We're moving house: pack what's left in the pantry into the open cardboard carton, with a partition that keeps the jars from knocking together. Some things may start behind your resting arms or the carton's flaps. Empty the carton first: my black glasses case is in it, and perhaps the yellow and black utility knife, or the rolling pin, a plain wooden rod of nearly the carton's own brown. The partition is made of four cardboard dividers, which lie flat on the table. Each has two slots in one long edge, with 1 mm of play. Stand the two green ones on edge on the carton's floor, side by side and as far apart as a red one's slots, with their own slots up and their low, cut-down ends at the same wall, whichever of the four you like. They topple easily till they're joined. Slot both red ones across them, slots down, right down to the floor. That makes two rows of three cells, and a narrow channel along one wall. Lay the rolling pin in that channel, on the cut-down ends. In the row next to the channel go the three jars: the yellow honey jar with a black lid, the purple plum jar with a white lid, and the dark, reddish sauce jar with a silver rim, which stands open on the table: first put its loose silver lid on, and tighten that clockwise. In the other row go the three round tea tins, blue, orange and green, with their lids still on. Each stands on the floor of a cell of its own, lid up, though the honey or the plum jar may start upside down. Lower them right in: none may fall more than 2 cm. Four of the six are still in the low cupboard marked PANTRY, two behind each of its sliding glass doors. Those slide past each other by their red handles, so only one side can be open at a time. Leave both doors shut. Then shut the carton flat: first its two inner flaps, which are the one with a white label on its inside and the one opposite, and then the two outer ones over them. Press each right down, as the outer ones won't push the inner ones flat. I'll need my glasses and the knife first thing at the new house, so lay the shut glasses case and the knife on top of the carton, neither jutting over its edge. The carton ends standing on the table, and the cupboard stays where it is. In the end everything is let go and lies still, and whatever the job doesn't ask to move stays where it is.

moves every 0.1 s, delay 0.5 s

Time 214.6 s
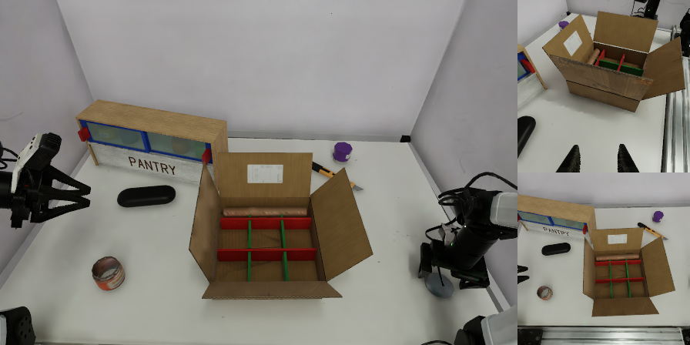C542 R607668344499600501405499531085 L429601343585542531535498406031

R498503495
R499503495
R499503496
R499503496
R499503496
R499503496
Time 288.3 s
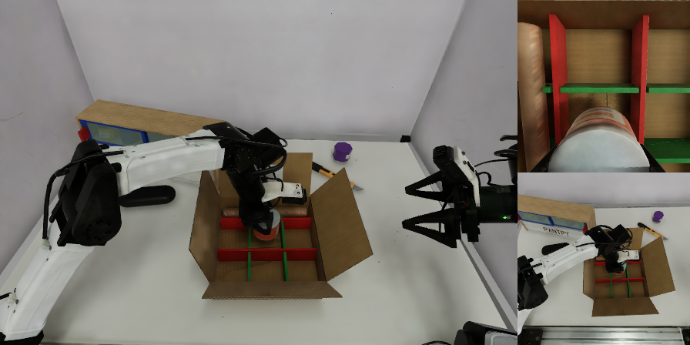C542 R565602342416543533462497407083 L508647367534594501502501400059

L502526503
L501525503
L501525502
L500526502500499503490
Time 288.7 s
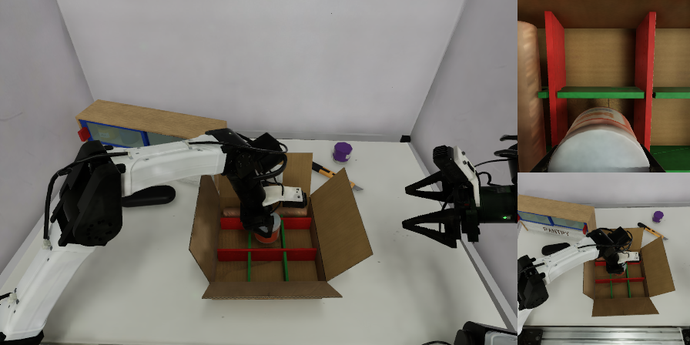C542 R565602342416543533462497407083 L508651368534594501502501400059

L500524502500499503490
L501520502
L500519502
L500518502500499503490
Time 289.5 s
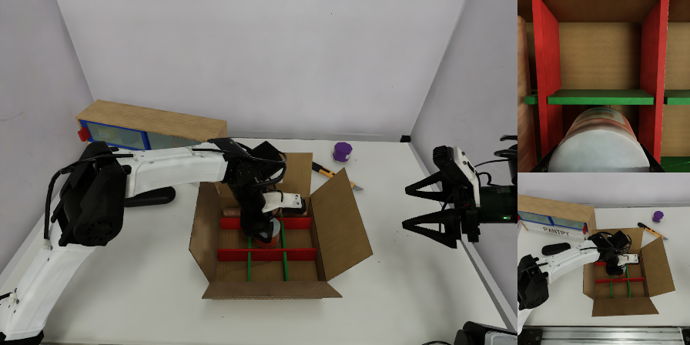C542 R565602342416543533462497407083 L508656368534594502502501400059

L499510501
L499503501
L500498502
L500498502
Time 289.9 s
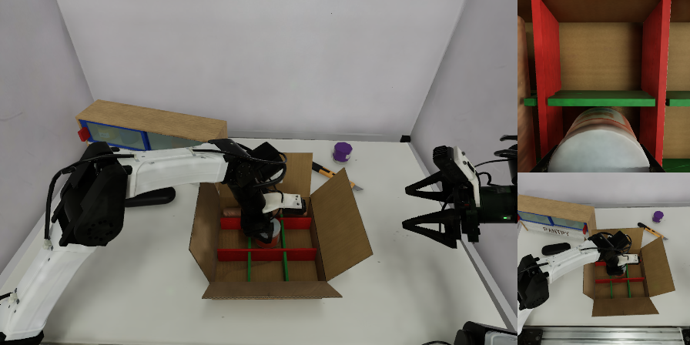C542 R565602342416543533462497407083 L509657368533594502502501400059

L500498502
L500498502
L500498502
L500498501
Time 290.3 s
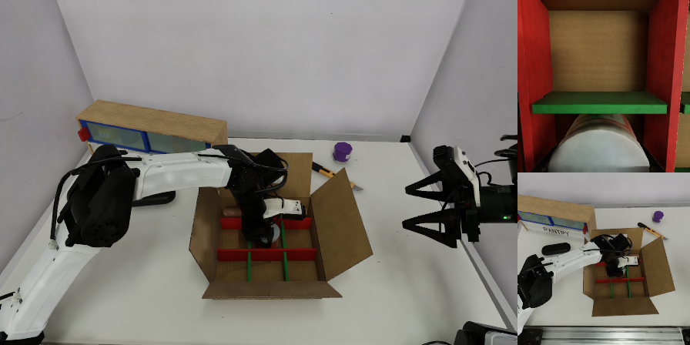C542 R565602342416543533462497407083 L508661368531595501503500400059

L501498501
L501498501
L501498501
L501498500
L501498499
L500498499
hold
L500499499500501500514
L500499499500501500508
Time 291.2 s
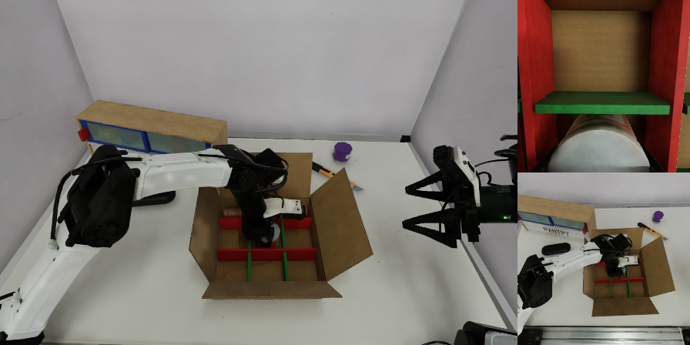C542 R565602342416543533462497407083 L508660368531595502503501400059

L500499499500501500507
hold
L498502498
L498503498
L498502498
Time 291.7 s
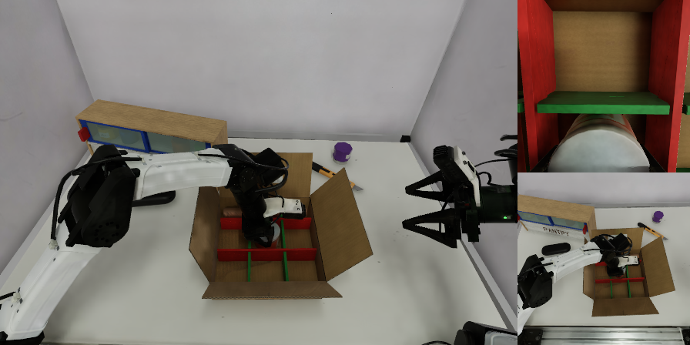C542 R565602342416543533462497407083 L509660368531595502503501400064

R505499515496503496500 L496496496498500502500
R510498529492506493500 L493490494498500503500
R512499534491508492500 L493486494498500503500
R513505541488510491500 L495482495
R512507542488510491500 L496478497
R512501546491510490500 L497475497499500501500
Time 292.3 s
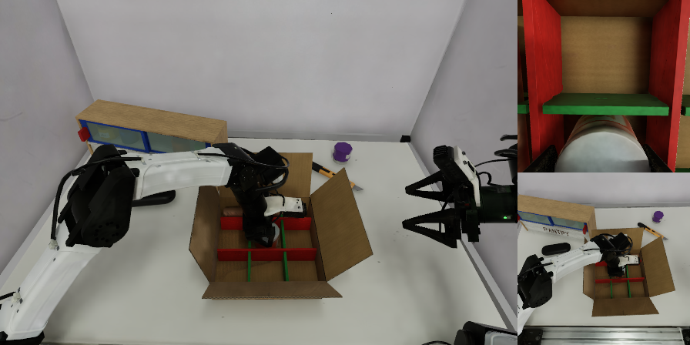C542 R565601342416543533462498407083 L509659368532595502503501400067

R510500537494509491500 L498477498
R510504538494509492500 L499474498
R509506539493510492500 L498477497
R510504547494510491500 L497476496
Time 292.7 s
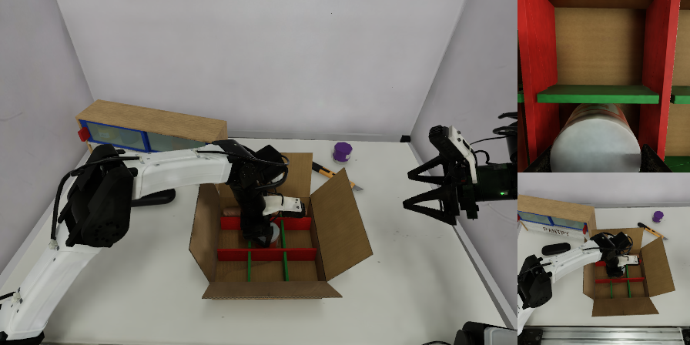C542 R568600352420550534457492410083 L507658367529596500503499400067

R508505539495509493500 L498482497
R507507539495510493500 L495485498499501499500
R507507540496510493500 L493485499498501499500
R507505549496511492500 L493480501498501497500
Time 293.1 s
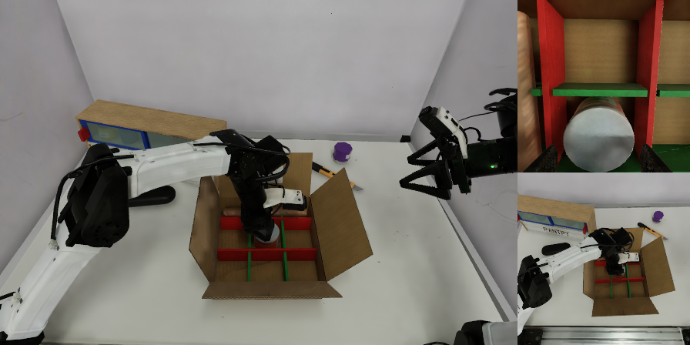C542 R571599363426557536450489414083 L508651367529596500503499400067

R506506541497509493500 L494479500499502496500
R506509541497511493500 L492472505500501494500
R505509541497511493500 L489465509501501492500
R505508549498513493500 L486457510501501491500
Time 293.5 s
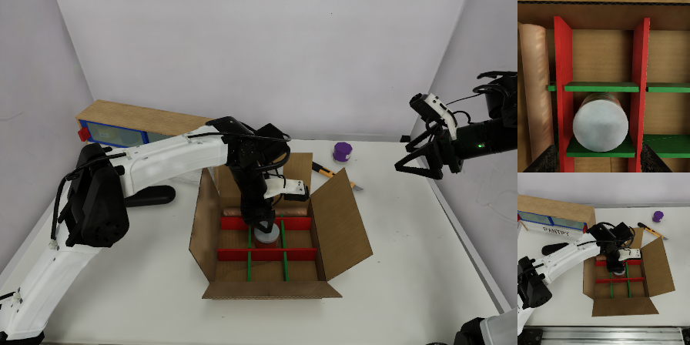C542 R573599374432563537444487418083 L508645368530595501503500400067

R505508542499511494500 L488459508501501491500
R505512542498512494500 L485457507501501490500
R504511543499512494500 L484456506501502489500
R503509551500513494500 L480453507501502488500
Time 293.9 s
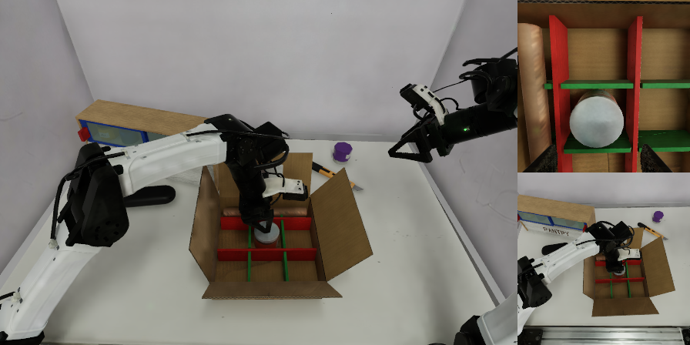C542 R575601386438568539437486423083 L507643367531595499502498400067

R502510541500511495500 L481462505501502491500
R502513541500512495500 L477464504501502491500
R502513542500513494500 L475466502500502491500
R501512550501514494500 L470464502500502490500
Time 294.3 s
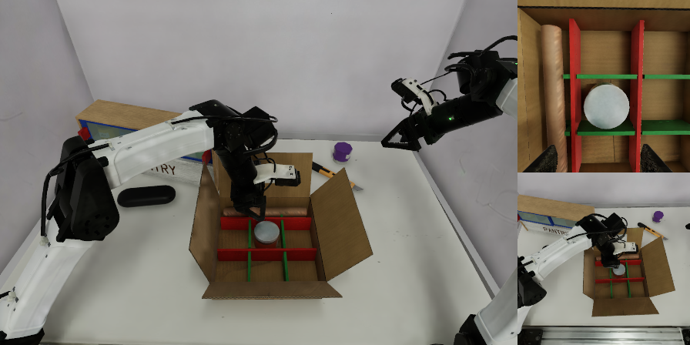C542 R576604397444572541430486429083 L504636370536593499502498400067

R501511542502512495500 L476466503501501490500
R501516541501513495500 L474465501501501490500
R501516542502514495500 L473466499501502489500
R499514550503516495500 L468466498500502489500
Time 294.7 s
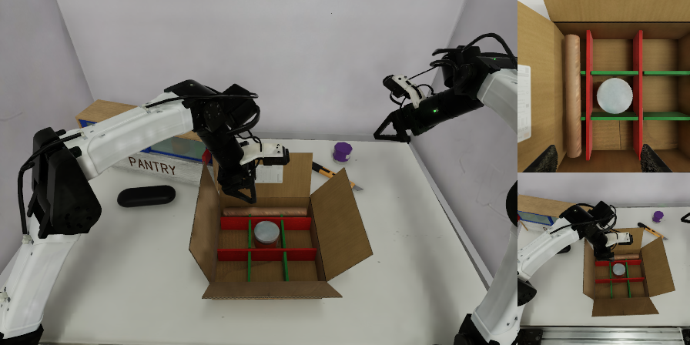C542 R577607408450575543424487436083 L499626373544590500502500400067

R498513542503513496500 L473471499501501490500
R498517540503514496500 L471470497501501490500
R499517541504515496500 L469473493500502490500
R498517548506516496500 L464473492500501489500
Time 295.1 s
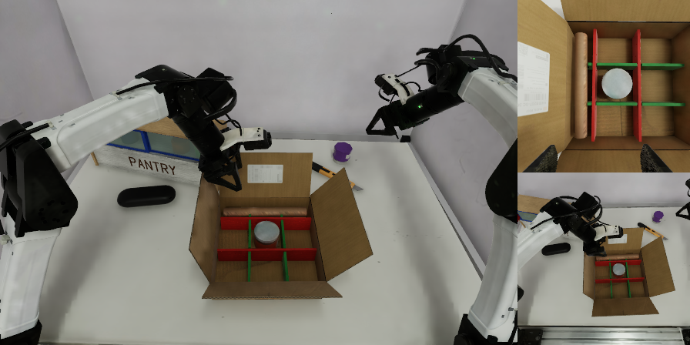C542 R577612419457578546419489443083 L491618375550587501503500400067

R497513541505514497500 L470477494500501491500
R496518539505514497500 L469478490500501491500
R496519539505515497500 L469479486500501490500
R495520545507516497500 L462482483499500489500
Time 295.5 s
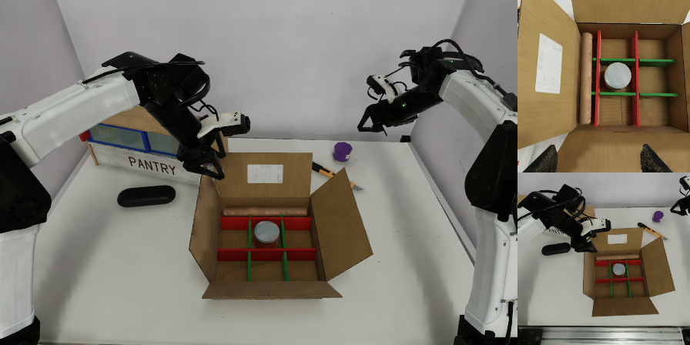C542 R576618429464579549413491451083 L482611376556583502504500400067

R492524545508515498500 L457480481500499488500
R492528541508514498500 L458479479501499487500
R492527537508513498500 L461481477501499486500
R493520533509511499500 L463485474500499486500
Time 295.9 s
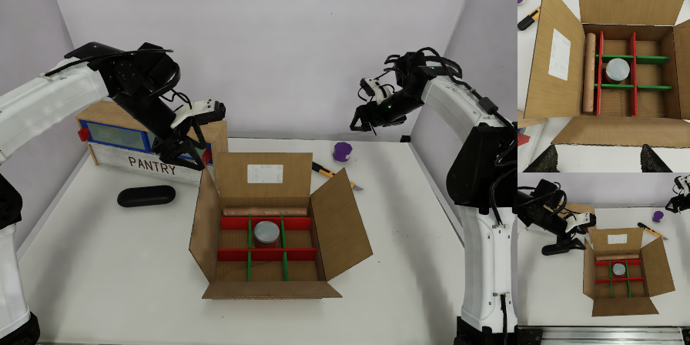C542 R575625440472580553408493462083 L471605375562578503505500400067

R493517530509509499500 L464488472500499485500
R494516525509508499500 L466489469500499485500
R495519518507506499500 L468492465501498484500
R496525511504505498500 L470493463502497484500
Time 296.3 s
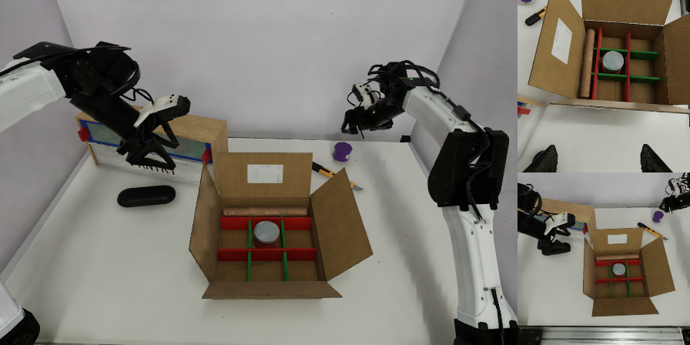C542 R573636449478580556405495470083 L457600370568573507511499401067

R497531504501504498500 L472496462502496484500
R497523504501503498500 L477498464504496484500
R496513506503503498500 L482501467503496484500
R496504508504503498500 L487503470503497485500
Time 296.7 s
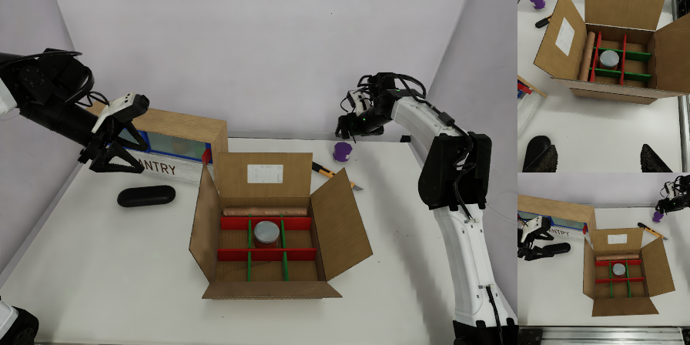C542 R572641454480577560404495474083 L446598365574566511515499401067

R496504507504503498500 L491501477503498487500
R496505506503503498500 L494502482502498489500
R496505506503503498500 L497504485501498491500
R497505504502503498500 L498506487499498492500
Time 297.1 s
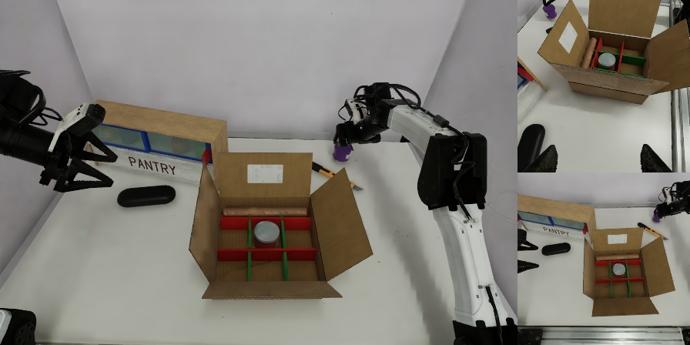C542 R572648454480579558403495474083 L435597354580557519523500403067

R498506503 L498505488499498493500
R501505501 L498504491500498493500
R503504501 L497505491499498493500
R503502500 L498505490499498493500
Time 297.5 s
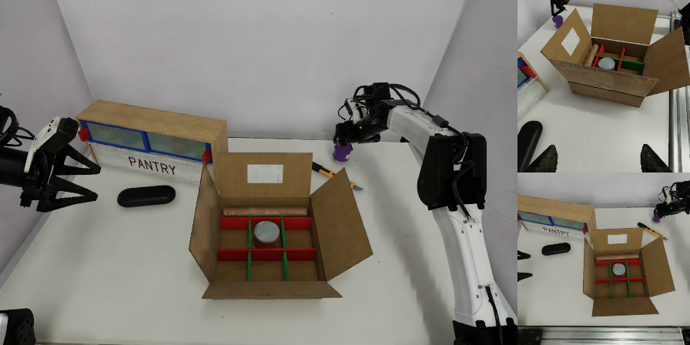C542 R571648455481578560403496475083 L431598348583549526528502404067

R502500500 L499504492499498494500
L501503493499499494500
L502501495499500495500
L502501497498500495500
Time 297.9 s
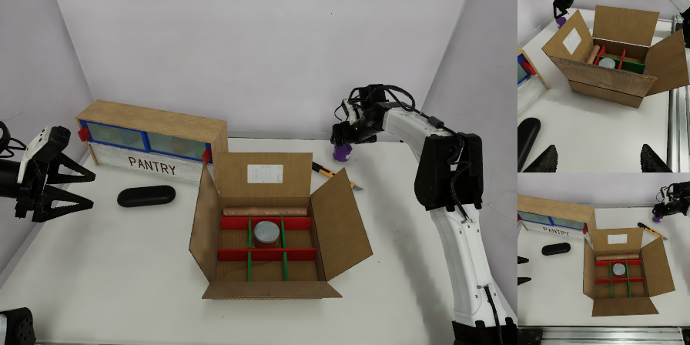C542 R570649456483577562403498477083 L429600345584546529532502405067

L501501498498500495500
L501501498498500495500
L501501498498500496500
L502500498499501497500
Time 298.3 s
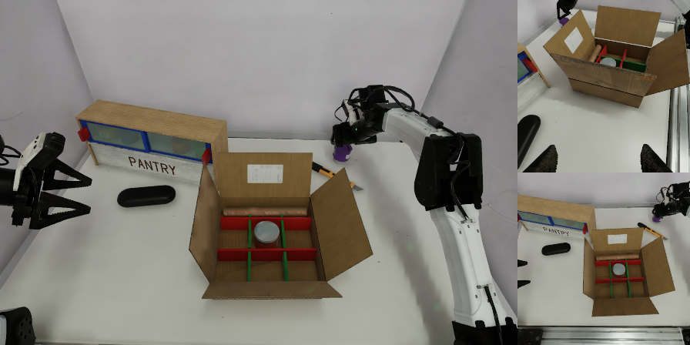C542 R570649456484577562403498477083 L429601344584545531534502406067

L501500498
hold
hold
hold
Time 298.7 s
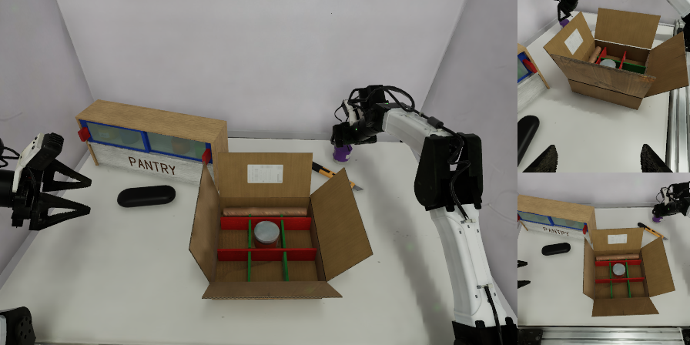C542 R570649456484577562403498477083 L429601344585543531534500406067

hold
hold
hold
hold
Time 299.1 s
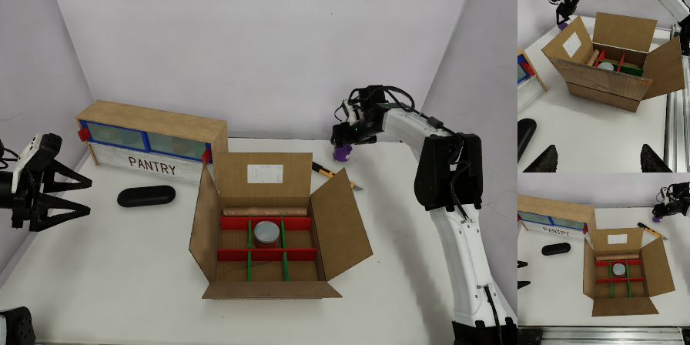C542 R570649456484577562403498477083 L429601343586542530533500406067

hold
hold
R499505503502499500500
R499511505503499499500
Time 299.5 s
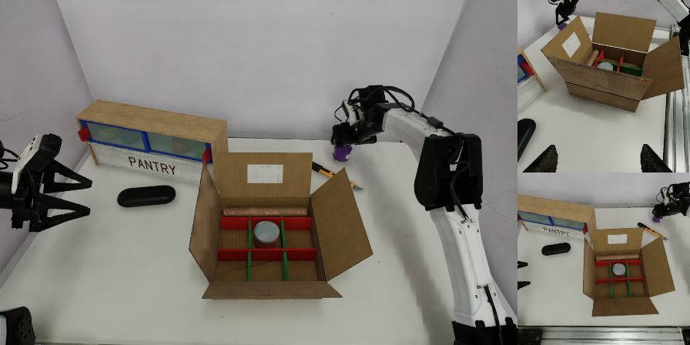C542 R570649455484577562403498477083 L429601343586542530533500406067

R499517504503499499500
R499522503
R500523501
R500516502
R500512502
R500511501501499499500
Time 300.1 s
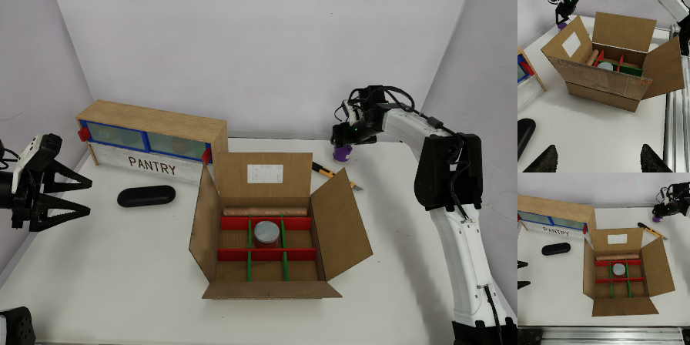C542 R570650456484577562403498477083 L429601343586542530533500406067

R500513500
R500515499
R500515498499499499500
R500513498
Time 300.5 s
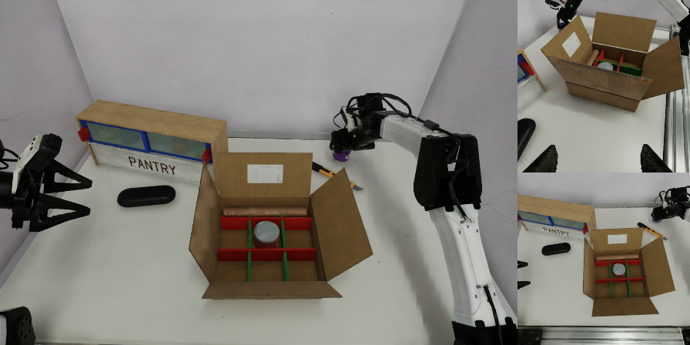C542 R570655456484577562403498477083 L429601343586542530533500406067

R500509499
R500506499
R500505500
R500505500
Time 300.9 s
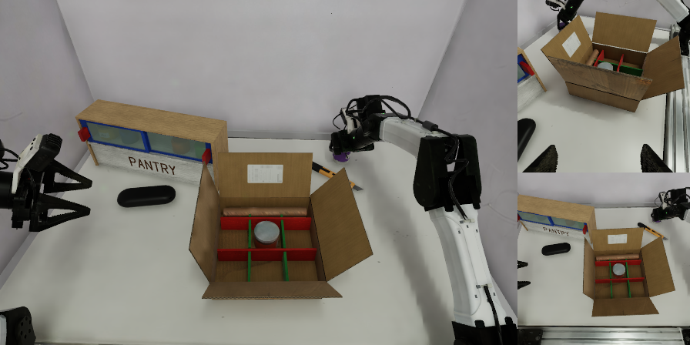C542 R570657456484577562403498477083 L429601343586542530533500406067

R500504500
R500504500
R500504499
R500503500
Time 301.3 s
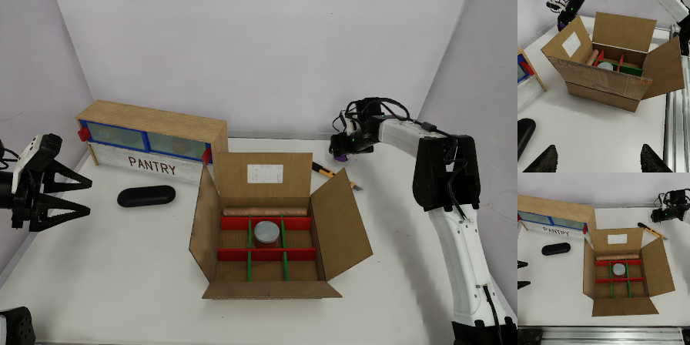C542 R570658455484577561403498477083 L429601343586542530533500406067

hold
hold
hold
hold
R500499500500500500460
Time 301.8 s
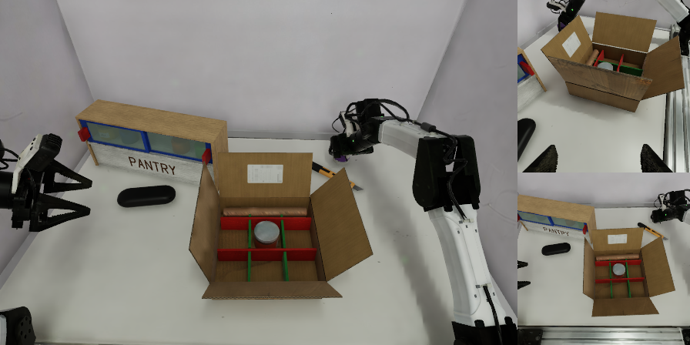C542 R570660455484578561403498476083 L429601343586542530533500406067

R500499500500500500460
R500498500500500500460
R500498500500500500460
R500499500500500500460
R500499500500500500460
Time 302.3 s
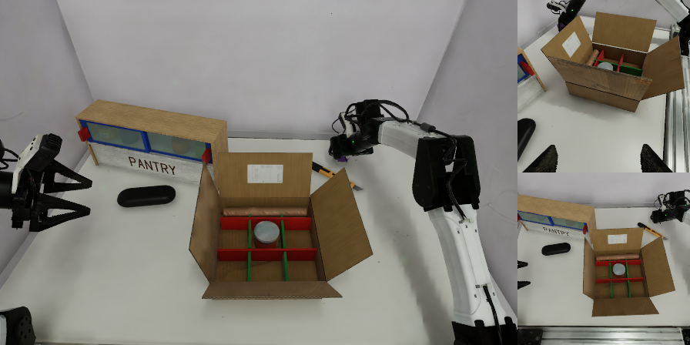C542 R570660455484578561403499476077 L429601343586542530533500406067

hold
hold
hold
hold
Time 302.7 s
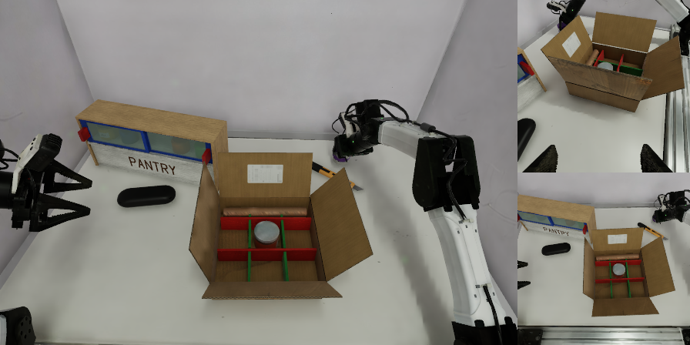C542 R570660455484578561403499476056 L429601343586542530533500406067

R501486496498501500490
R502473492496501500490
R498459495499503502490
R496445501503504504490
R493437507508506505490
R485430509512508508490
R478426509516510511490
R472424507518510512490
R476427507517508511490
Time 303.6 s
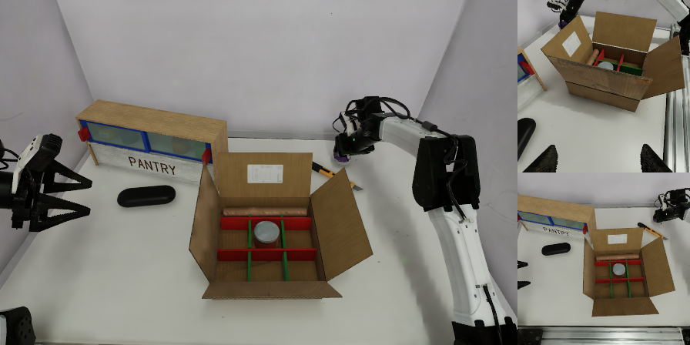C542 R571658453484580557403498476056 L429601343586542530533500406067

R474423507520508513490
R474423506521510515490
R479432504519509513490
R473427501520510516490
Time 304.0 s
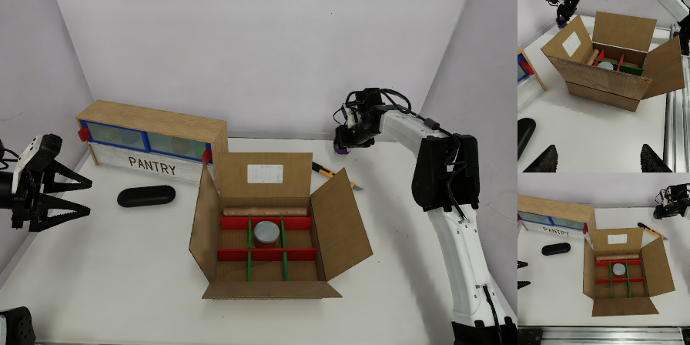C542 R568650454485578561402494483056 L429601343586542530533500406067

R468423499522510518490
R476430499519508516490
R474426497521508518490
R474423496522509520490
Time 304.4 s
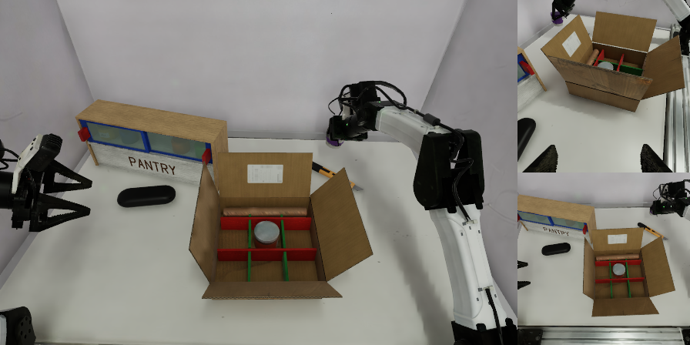C542 R562642454483572568401489488056 L429601343586542530533500406067

R474424490522510522490
R478428493520508519490
R476425492521507521490
R478424489521507522490
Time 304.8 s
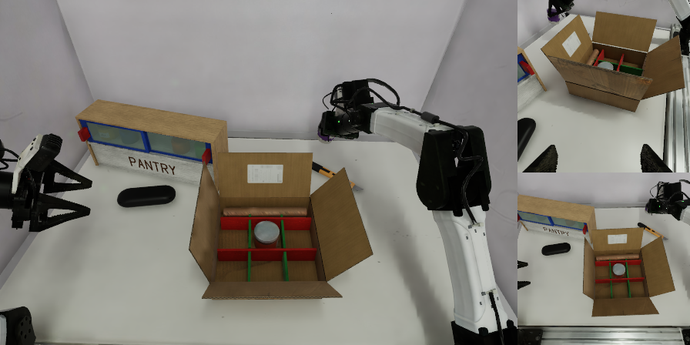C542 R554636453481564574402480493056 L429601343586542530533500406067

R478425483521508525490
R483431486518506521490
R481427484519506523490
R483427482520506524490
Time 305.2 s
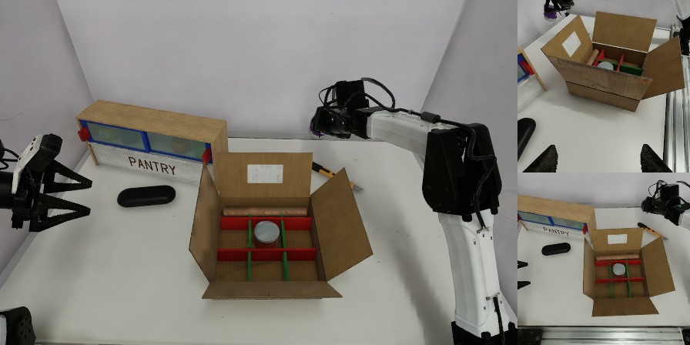C542 R547629449478556580405468496056 L429601343586542530533500406067

R484429475520506526490
R482428471520505528490
R486431480518504524490 L500500500500500500519
R489431482518504523490 L502498515500498499519
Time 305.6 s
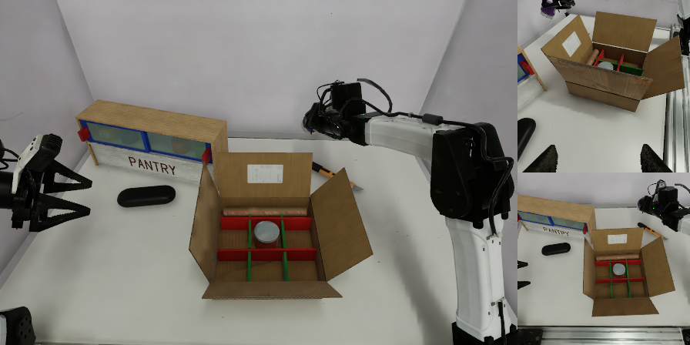C542 R540621444475545586411454498056 L429601343586542530533500406067

R493434482517504523490 L503496530499496499513
R495441478516504522490 L504494541499495498500
R493442475515503523490 L509492547500496497500
R492440474516502523490 L513487550502496497500
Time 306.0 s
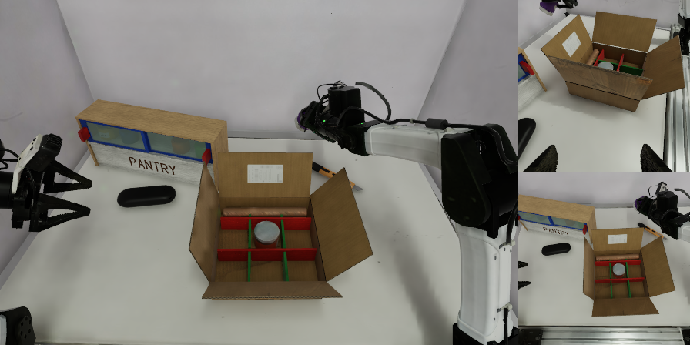C542 R535616437472535589419441498056 L429601343586542530533500406073

R493439473516502524490 L517482552503496496500
R497443479515502520490 L513481541505496497500
R498444479514501521490 L515478541505496496500
R499446477514501521490 L520477541505497495500
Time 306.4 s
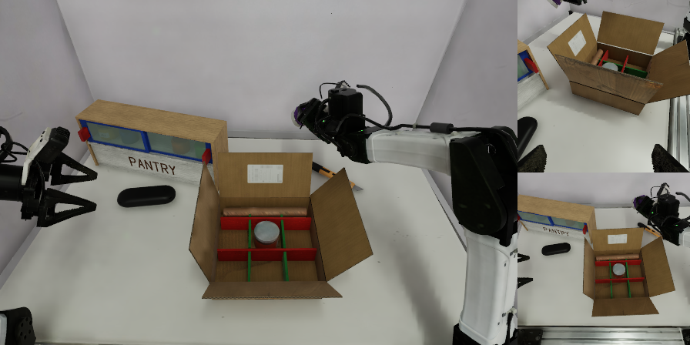C542 R534611433471528592426432497056 L430602350585542531536494407085

R499448472513501523490 L527476545504498493500
R498450477513501519490 L521479536504498494500
R498448476513500521490 L523476535504498493500
R499448475513500521490 L527473535505498492500
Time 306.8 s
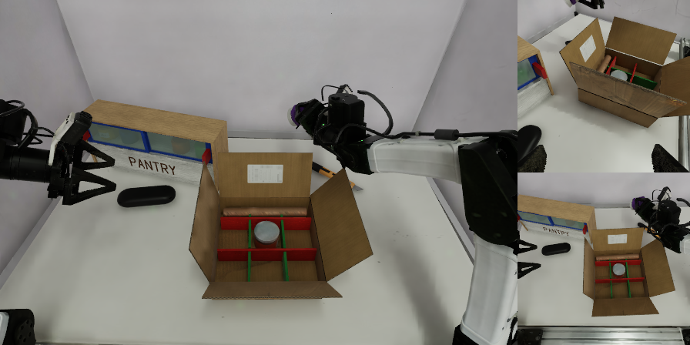C542 R531606427468519593436423494056 L434602362586540531539488409085

R501451471512500523490 L535471539505499491500
R501453475512500520490 L529474531505499493500
R501452474512500521490 L530472529505498491500
R503453473512500521490 L533469528505498490500
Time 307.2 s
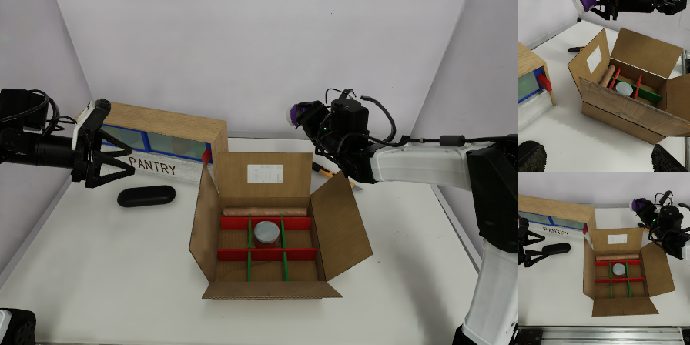C542 R529603422467512594445417492056 L440602371588537530539482410085

R503455469512499523490 L541467531504499488500
R503456474511499520490 L534471525505500490500
R503455474512499521490 L534469523504500488500
R505455473511499522490 L537467520504500487500
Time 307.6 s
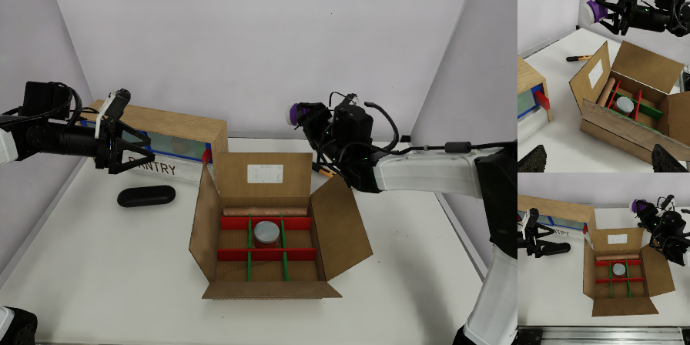C542 R529601416466506594455411490056 L448600379590533529537476410085

R506457468511498523490 L545464521503501485500
R505459473510498520490 L538467516505501488500
R506458473511498521490 L537466512504501486500
R507459472510498522490 L539464510503501485500
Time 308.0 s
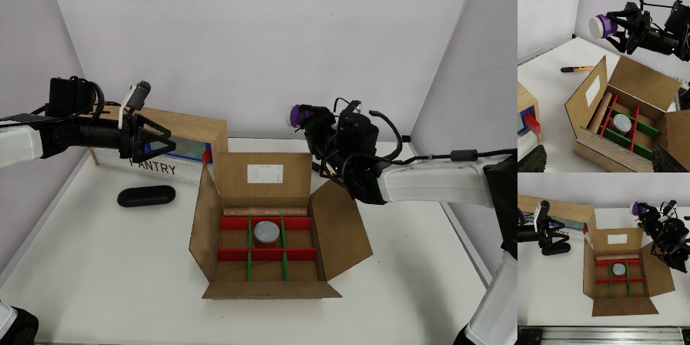C542 R529599411465501594465407487056 L458599385592527526534469411085

R508463467510498523490 L547462509502502483500
R506464472509498520490 L539466507503502486500
R507462472510498521490 L538465503502502485500
R509462472509497522490 L538463500501502483500
